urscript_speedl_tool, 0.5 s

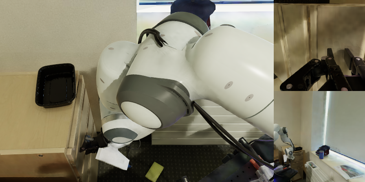R -207 883 459, -75 66 2, -66 -75 -3, 26. Camera 741, 0 75 66, 100 0 0

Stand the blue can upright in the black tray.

speedl(in_tool([-0.051, -0.019, -0.205, 0.11, 0.06, -0.08]), a=5)
rq_move(28)
